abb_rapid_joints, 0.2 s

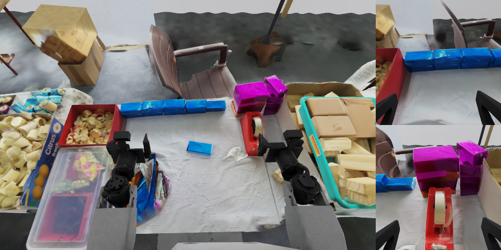R joints 30 -4 -3 125 -4 -25 1, 451 -242 203, 94 2 -35, 2 -100 0, 89. L joints -30 3 3 -125 3 25 -1, 451 258 205, 94 3 -34, 3 -100 -3, 89. Torso joints -241. Base. Head 0 60. Camera 161 61 802, 49 0 -87, -1 -100 -1
T_ROB_R: MoveAbsJ [30.2,-3.9,-2.5,125.3,-4.4,-25.5,1.2], vmax, fine, tool0;
T_ROB_R: g_MoveTo 89.0;
T_ROB_L: MoveAbsJ [-30.3,3.4,3.4,-125.5,3.4,25.3,-0.7], vmax, fine, tool0;
T_ROB_L: g_MoveTo 89.2;
Set_torso [-241.0];
Set_base [0.0,0.0,0.0];
Set_head [0.0,60.5];

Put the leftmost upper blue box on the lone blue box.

T_ROB_L: MoveAbsJ [-29.7,4.8,3.6,-125.1,3.4,27.3,1.3], vmax, fine, tool0;
T_ROB_L: g_MoveTo 71.8;
Set_base [-0.2,-0.3,0.0];
